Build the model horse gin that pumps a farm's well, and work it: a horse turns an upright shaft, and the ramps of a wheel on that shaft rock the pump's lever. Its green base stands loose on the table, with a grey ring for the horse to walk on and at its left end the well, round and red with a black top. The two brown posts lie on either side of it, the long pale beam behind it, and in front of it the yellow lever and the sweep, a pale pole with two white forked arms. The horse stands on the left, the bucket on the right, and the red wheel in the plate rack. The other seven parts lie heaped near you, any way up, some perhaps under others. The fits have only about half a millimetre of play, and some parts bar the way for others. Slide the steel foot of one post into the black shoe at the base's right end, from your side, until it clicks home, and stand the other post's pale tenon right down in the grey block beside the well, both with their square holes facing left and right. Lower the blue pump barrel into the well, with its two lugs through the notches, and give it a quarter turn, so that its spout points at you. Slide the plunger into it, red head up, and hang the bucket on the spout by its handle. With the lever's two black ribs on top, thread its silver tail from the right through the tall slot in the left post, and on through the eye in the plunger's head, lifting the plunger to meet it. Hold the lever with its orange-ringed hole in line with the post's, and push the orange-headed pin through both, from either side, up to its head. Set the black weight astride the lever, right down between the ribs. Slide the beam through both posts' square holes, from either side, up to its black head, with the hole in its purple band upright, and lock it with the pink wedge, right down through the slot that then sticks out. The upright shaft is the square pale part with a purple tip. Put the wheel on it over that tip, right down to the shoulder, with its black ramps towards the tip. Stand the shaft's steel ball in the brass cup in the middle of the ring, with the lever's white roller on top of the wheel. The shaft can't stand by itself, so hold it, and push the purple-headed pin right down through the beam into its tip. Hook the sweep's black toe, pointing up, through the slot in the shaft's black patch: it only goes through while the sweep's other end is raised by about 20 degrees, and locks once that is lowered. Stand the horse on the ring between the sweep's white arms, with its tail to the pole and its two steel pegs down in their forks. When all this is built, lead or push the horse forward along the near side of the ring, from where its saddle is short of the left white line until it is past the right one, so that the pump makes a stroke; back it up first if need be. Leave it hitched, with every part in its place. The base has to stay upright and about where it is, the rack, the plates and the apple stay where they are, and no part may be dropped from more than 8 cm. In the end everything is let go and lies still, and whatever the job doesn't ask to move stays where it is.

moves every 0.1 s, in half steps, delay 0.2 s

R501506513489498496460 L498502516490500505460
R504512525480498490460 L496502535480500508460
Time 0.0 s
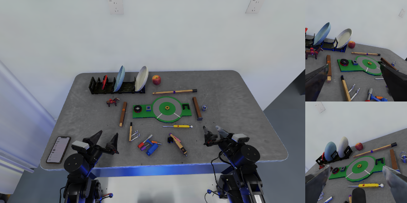C551 R568655340463510592584546529091 L453656333538508592588467467090

R502516535471496485460 L496502550472500513460
R504518542468494482478 L499500559468500516477
R505522544466494481491 L500504564466500517490
R505524544466492483500 L500510564466500517500
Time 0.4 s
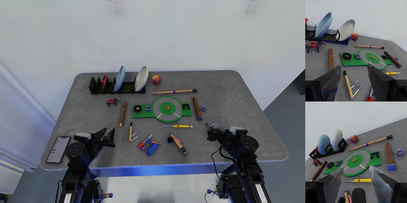C551 R570658346464530589587544520037 L453657341538528588590466472037

R506526543464494482500 L502514563466500517500
R506528543464494482500 L503516561464500517500
R506532543465494480500 L504518559463498518500
R506534543465494480500 L506522558461498518500
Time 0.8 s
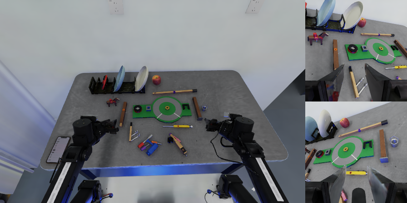C551 R571663355466553577591540513036 L454659354534551579593470480035

R508536541463494480500 L505526555461500518500
R508536541463494480500 L506528553462500516500
R507538539462494482500 L505532551462500516500
R507540539462494482500 L505534549461500518500
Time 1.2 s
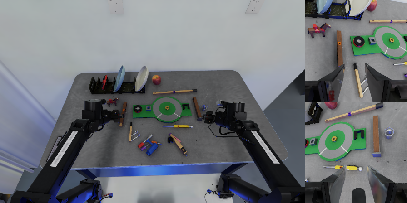C551 R573669364471574560595531507036 L456663365528572563596475486035

R507542539462494482500 L504540546460500517500
R507544539460494481500 L503542544460500517500
R508546537460496481500 L498546540460500517500
R508548535460496481500 L497550537460500517500
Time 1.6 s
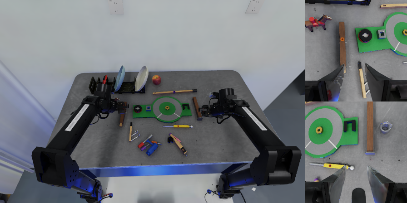C551 R574676373479589540598522503036 L457669376520588543598482492035

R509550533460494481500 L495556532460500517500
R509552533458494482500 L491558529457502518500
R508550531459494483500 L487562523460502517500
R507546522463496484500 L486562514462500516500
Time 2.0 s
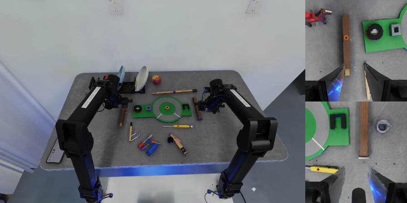C551 R576684382489598517599511502036 L457678385511597521599490495035

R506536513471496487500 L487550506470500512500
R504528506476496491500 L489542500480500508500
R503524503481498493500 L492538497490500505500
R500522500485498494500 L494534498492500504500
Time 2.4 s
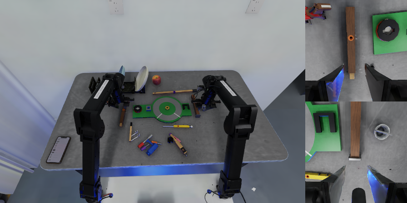C551 R577690388496600500600504502036 L455687388504600504600496496035

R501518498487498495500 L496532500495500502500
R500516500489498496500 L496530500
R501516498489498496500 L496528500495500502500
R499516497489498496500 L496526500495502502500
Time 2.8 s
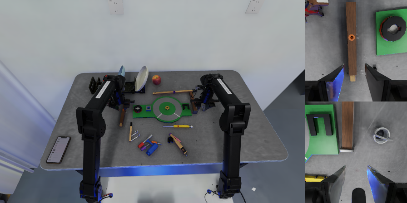C551 R578692390499600495600501503036 L455691388503600502600497496035

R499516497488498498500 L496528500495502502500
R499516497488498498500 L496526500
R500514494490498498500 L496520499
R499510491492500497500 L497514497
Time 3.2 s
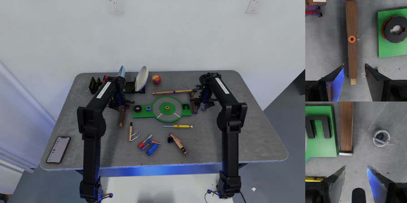C551 R578694391500600491600500503036 L455694388503600501600497495035

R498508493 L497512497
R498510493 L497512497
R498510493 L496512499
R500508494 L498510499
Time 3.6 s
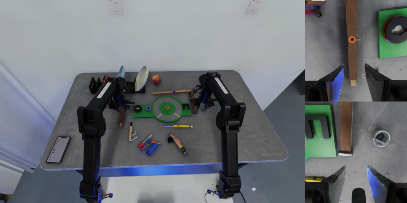C551 R578694391501599490600500503036 L455695388503600501600497495035

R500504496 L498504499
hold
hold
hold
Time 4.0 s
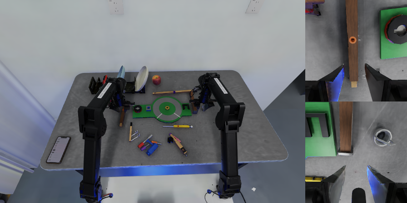C551 R578695390501599488600499504036 L455696388502600500600498495035

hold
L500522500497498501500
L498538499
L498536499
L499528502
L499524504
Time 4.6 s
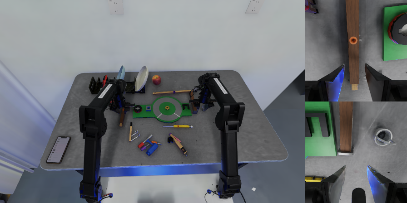C551 R578695390501599488600499503036 L454701387502600498600498495035

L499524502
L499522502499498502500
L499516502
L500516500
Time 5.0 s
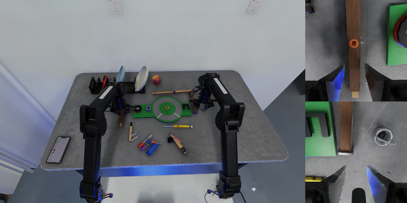C551 R578695390501599488600499503036 L454705388501600498600499495035

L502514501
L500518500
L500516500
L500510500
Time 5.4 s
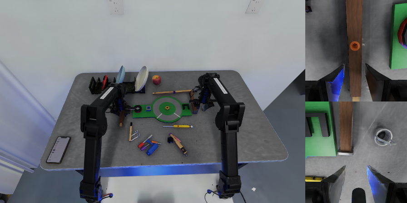C551 R578695390501599488600499503036 L454707388501600498600499496035

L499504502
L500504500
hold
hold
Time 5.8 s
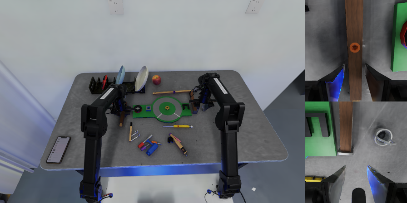C551 R578695390501599488600499503036 L454709388501600498600499496035

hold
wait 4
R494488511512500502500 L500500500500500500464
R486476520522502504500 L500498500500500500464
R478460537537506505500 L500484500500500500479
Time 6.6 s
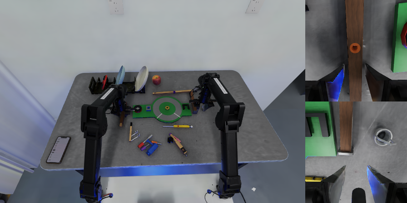C551 R578695389501599488600499503036 L454709388501600498600499496021

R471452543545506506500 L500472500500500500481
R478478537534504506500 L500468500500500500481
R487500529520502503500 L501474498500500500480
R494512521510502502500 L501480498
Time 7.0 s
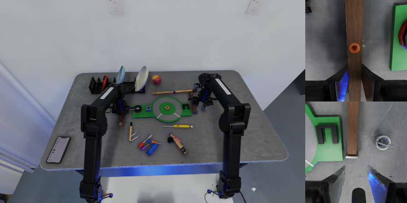C551 R574689394499600509600501501036 L454706388501600498600499496020

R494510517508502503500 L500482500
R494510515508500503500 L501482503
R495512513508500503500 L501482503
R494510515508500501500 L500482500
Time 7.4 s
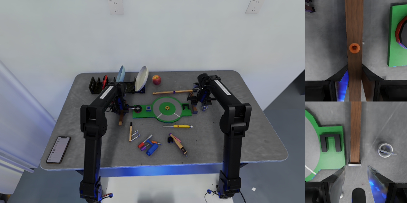C551 R573693396499599512600501500036 L454704388501600498600499496020

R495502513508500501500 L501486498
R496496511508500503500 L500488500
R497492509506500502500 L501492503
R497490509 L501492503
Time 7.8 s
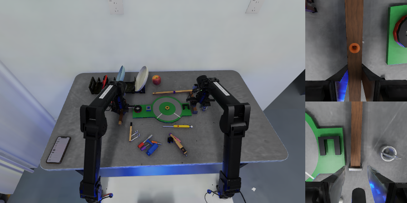C551 R573695397499599514600502500036 L454703388501600497600499496020

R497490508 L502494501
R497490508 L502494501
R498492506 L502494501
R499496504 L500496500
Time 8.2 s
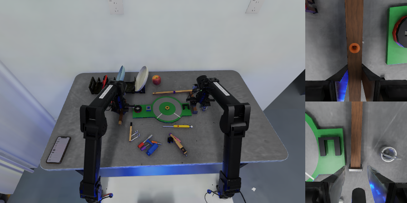C551 R573695398498599515600502500036 L454702388501600498600499496020

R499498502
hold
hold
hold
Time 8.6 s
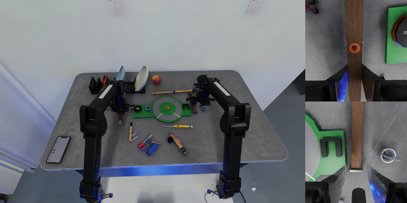C551 R573694398498599516600502500036 L454701388501600498600499496020

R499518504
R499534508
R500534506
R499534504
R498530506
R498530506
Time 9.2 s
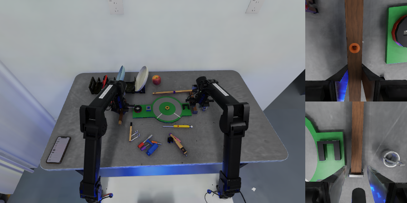C551 R572699399498599517600502500036 L454702388501600498600499496020

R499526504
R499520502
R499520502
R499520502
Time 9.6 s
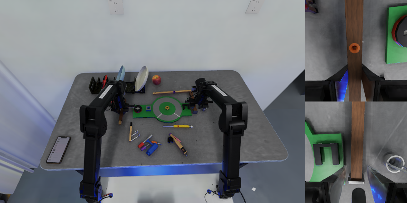C551 R572702400498599517600502500036 L454702388501600498600499496020

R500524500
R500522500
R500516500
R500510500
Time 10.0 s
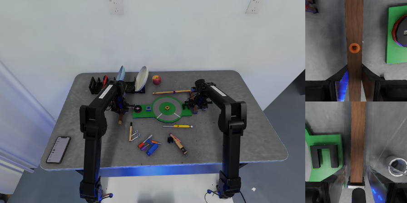C551 R572705401498599517600502500036 L454702388501600498600499496020

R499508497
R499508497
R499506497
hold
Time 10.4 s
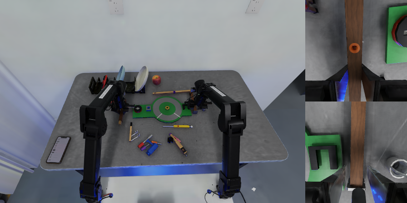C551 R572706401498599517600502500036 L454702388501600498600499496020

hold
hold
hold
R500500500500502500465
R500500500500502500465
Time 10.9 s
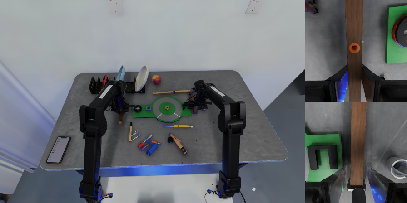C551 R572706400498599516600502500036 L454702388501600498600499496020

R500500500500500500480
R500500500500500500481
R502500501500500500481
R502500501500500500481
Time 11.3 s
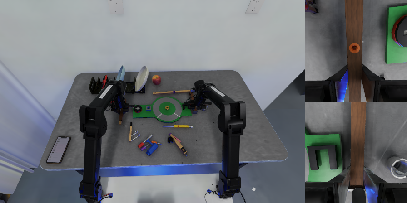C551 R572706400498599516600502499020 L454702388501600498600499496020

R501476496
R503452492
R511456470499500497490
R517468455
R520488452500500496490
R519490466
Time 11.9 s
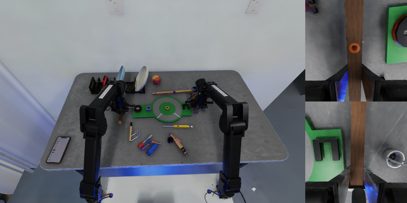C551 R573701395498599514600502499020 L454702388501600498600499496020

R513488488
R511496493
R509504493
R510506491501500496490
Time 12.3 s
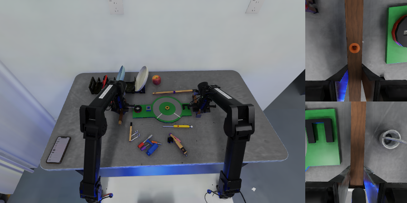C551 R575701389499599514600501498020 L454702388501600498600499496020

R508502496
R508500496
R508500495
R508500496
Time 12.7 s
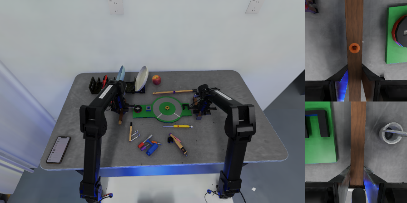C551 R576704387500599512600500498020 L454702388501600498600499496020

R509498499
R506496500
R506494500
R506492500
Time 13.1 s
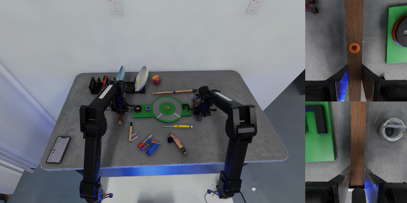C551 R576705386500599514600500498020 L454702388501600498600499496020

R506492500
R506492500
R506492500
R504494501
R502496501
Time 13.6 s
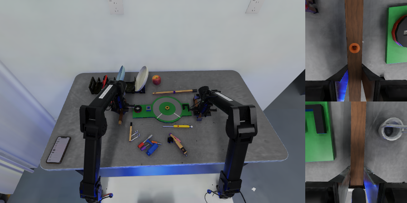C551 R577705386501599514600500498020 L454702388501600498600499496020

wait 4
R500504500
R500508500500498500490
R499508502
R499504504
R499504502
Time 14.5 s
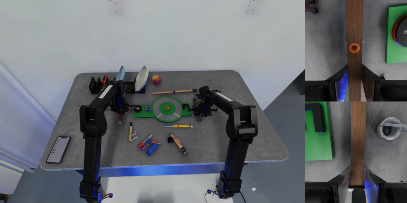C551 R577705386501599514600499499020 L454702388501600498600499496020

R499504502
R499504502
R499504502
hold
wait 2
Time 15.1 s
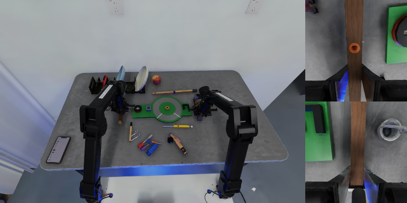C551 R577705386501599515600499499020 L454702388501600498600499496020

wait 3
R498500499499500502514
R498500499499500502512
R500500500500500500509
hold
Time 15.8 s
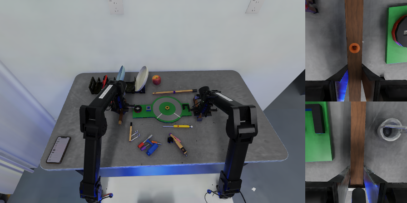C551 R577705386501599514600499499030 L454702388501600498600499496020

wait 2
R499480497498498499500
R500464496496500499500
R500458494
R499470491
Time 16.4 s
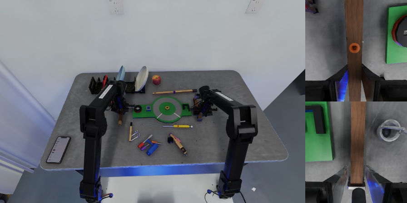C551 R577703386501599514600499500031 L454702388501600498600499496020

R499478497487500500500
R500482506479500499500
R501488503475500499500
R502494494477500500500
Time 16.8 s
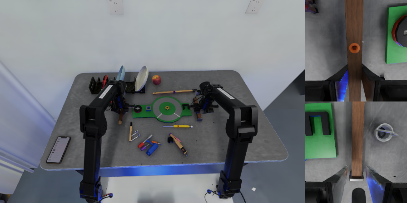C551 R577697388501600509600499500031 L454702388501600498600499496020

R502496494479502499500
R501496496481502499500
R501496498479502499500
R501494498479500499500
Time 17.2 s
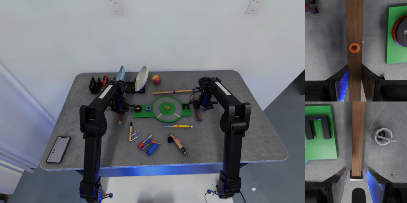C551 R577696390502600498600498500031 L454702388501600498600499496020

R503498492484500498500
R503500486489502500500
R502500490
R502500494
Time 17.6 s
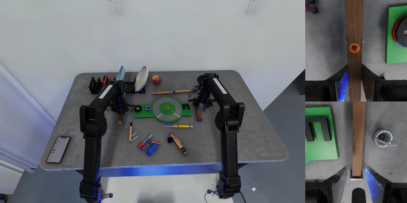C551 R577695390502599490600498500031 L454702388501600498600499496020

R502500494
R502502494
R501502496
hold
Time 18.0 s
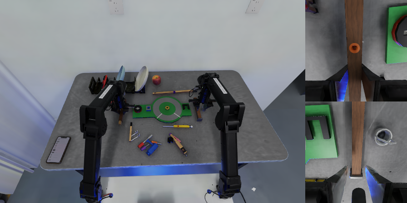C551 R577695390502599489600498499031 L454702388501600498600499496020

hold
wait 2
R499520497501500498505
R500536496501500498505
R500530500
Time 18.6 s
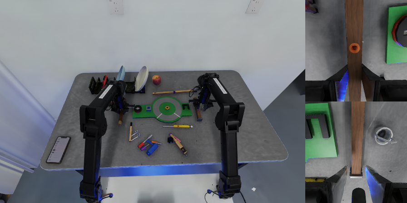C551 R577696389502599487600498499032 L454702388501600498600499496020

R498520506507500498500
R498516506507500498500
R499518504
R500514504
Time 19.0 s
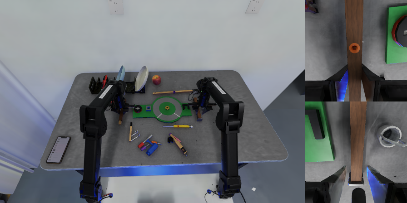C551 R577703388502599487600498499035 L454702388501600498600499496020

R500508504
R500506504
R501508503
R501510503
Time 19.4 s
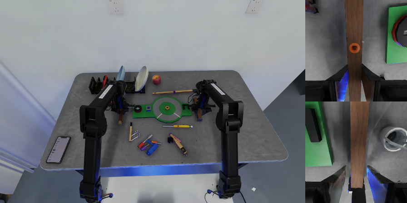C551 R577706388502599488600498499035 L454702388501600498600499496020

R501508503
R500502504
R500498504
R501496503
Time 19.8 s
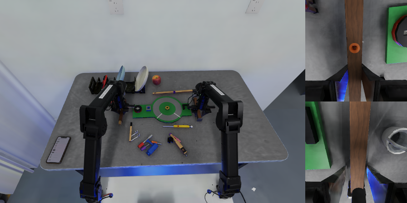C551 R577708388502599488600498499035 L454702388501600498600499496020

R501496503
R501496503
R501496503
R499496502
hold
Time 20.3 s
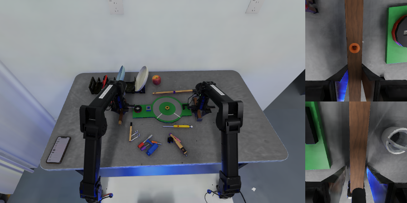C551 R577708388502599488600498499035 L454702388501600498600499496020

hold
hold
hold
R500500500501500498465 L511494506513500500490
R500500500500498500465 L522488510523498500490
